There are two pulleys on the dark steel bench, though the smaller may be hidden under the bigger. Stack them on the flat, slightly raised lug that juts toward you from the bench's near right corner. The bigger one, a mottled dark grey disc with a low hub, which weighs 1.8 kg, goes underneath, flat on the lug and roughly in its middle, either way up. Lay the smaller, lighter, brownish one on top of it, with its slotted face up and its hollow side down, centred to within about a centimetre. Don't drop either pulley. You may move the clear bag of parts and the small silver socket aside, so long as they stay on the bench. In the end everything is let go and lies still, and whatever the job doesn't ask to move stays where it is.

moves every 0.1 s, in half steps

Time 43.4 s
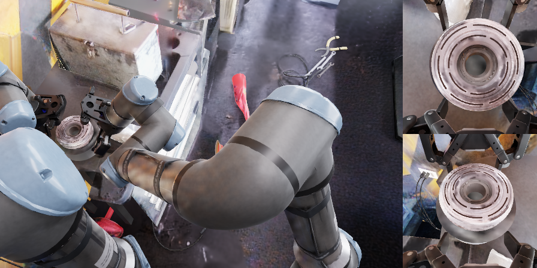C561 R422715359442582500502501600088 L395715360513599499499500400088

R525484468 L543498469
R525484468 L543498469
R525484468 L543498469
R528484467 L544498467
R528484467 L544498467
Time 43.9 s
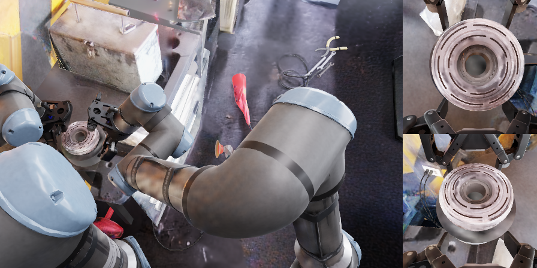C561 R427715354442582500502501600088 L401715354513599499499500400088

R529484466 L545498466
R529484466 L545498466
R529484466 L545498466
R527484469 L543500469
R527486469 L543500469
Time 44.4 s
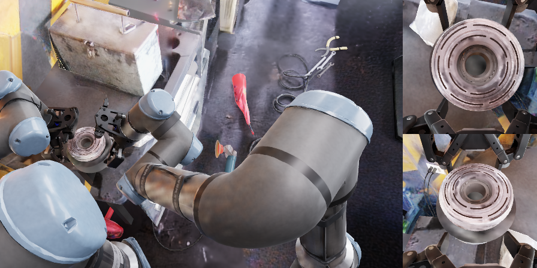C561 R433715349442582500502501600088 L406715349513599500499500400088

R527486469 L543500469
R527486469 L543500469
R528484467 L544498467
R528484467 L544498467
R529484466 L545498466
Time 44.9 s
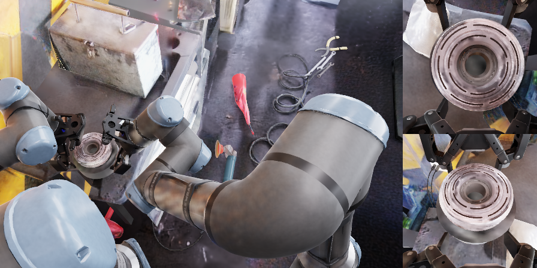C561 R438715344442582500502501600088 L411715344513599500499500400088

R529486466 L545500466
R527486469 L543500469
R527488469 L543502469
R527490469 L543504469
R527492469 L544506467
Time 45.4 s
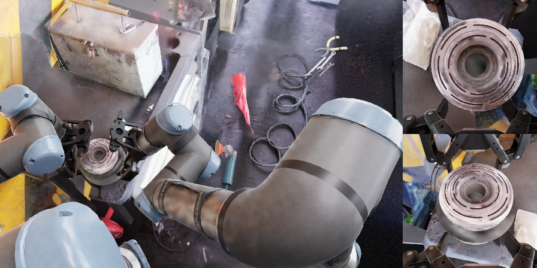C561 R444715339442582500502501600088 L417715340513599499499500400088

R528494467 L544506467
R528494467 L544506467
R528494467 L544508467
R519492474 L535506474
R511502481 L527516481
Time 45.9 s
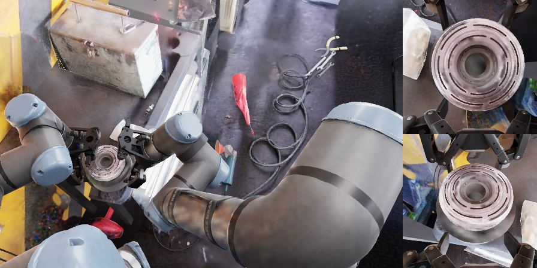C561 R448716335442582500502501600088 L422716335513599499499500400088

R504512489 L520526489
R499514493 L516528493
R496516495 L511526497
R495514497 L508522498
R494508499 L507518499
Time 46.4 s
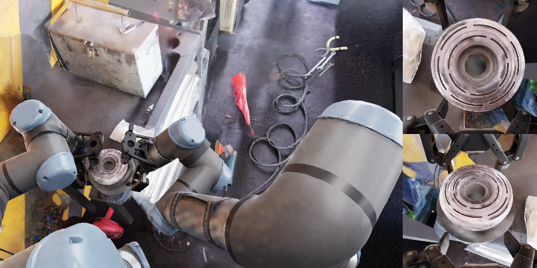C561 R450719334442581501502500600088 L423720334513599500499500400088

R494506499 L505514499
R496504500 L505512499
R496502500 L504510500
R496502500 L503508499
R496500500 L500508500
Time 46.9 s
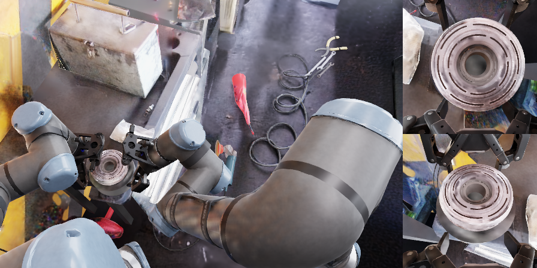C561 R450721334442581501502500600088 L423721334513599500499500400088

R500500500500500500500 L500500500
hold
R503500499 L498498499
R504498500
R505498499
R507498499
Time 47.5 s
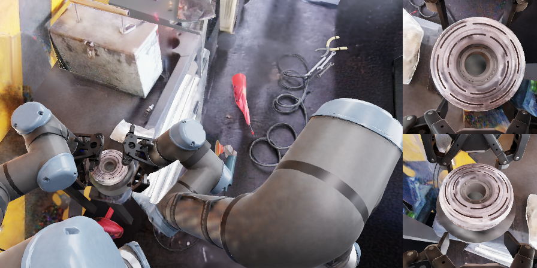C561 R450721333442581501502500600088 L423721334514599500499500400088

R507496499
R504496500
R512492500 L488494500
R521488500 L479488500
R525486500501498503500 L472484500
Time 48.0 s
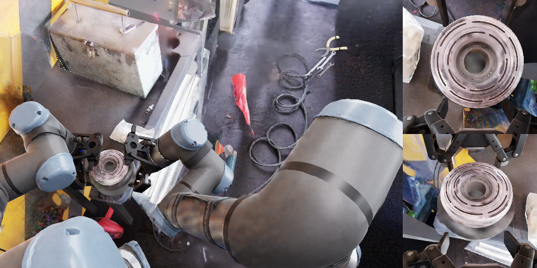C561 R452720333442581501502500600088 L422721334514599500499500400088

R527454501 L472450500
R527422501 L472420500
R528380500 L473380499
R528346500 L473348499
R527336501 L475340500
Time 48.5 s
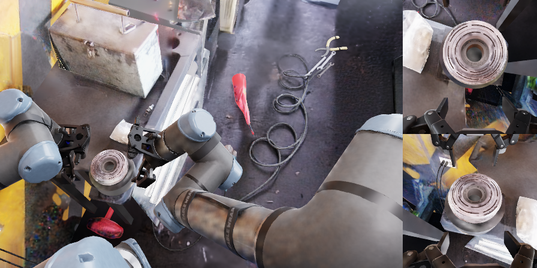C561 R455708333441581500501500600088 L418707334514599500499500400088

R528336500 L476340498
R521376500 L483380497
R514416499 L489418499
R509450500 L494454499
R504474500 L497478501
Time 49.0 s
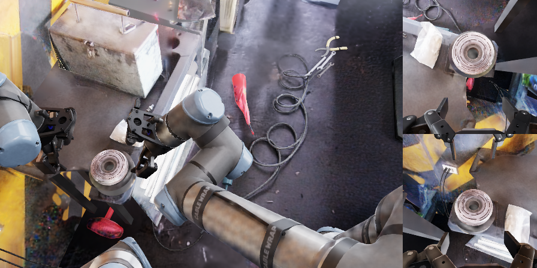C561 R458691333441581500501500600088 L415691334514599500499500400088

R502486501 L498490499
R502490501 L500496500
R500494500
hold
hold
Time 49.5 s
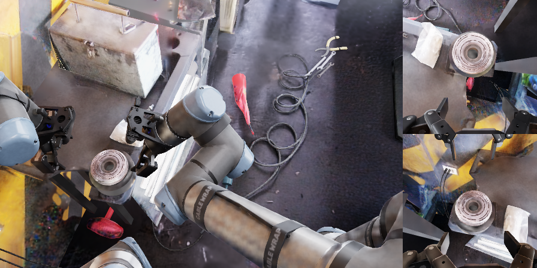C561 R458690333441581501501500600088 L415690334514599500499500400088

hold
hold
hold
hold
hold
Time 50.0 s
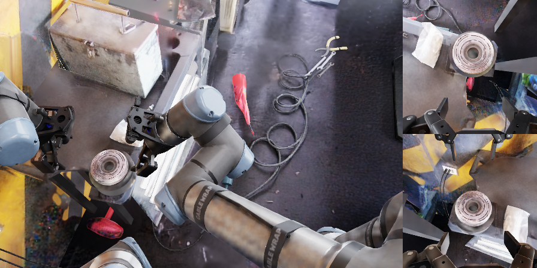C561 R458690334441581501501500600088 L415690334514599500499500400088

hold
hold
hold
hold
hold
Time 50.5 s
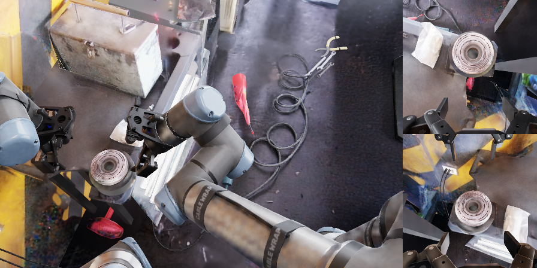C561 R458690333441581501501500600088 L415690334514599500499500400088

hold
hold
hold
hold
hold
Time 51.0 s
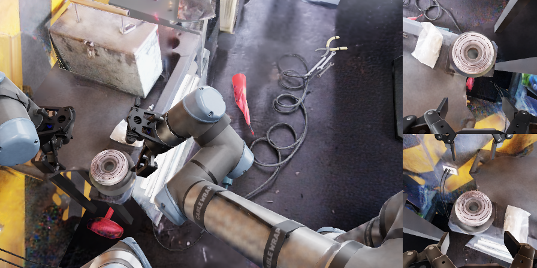C561 R458690333441581501501500600088 L415690334514599500499500400088

done
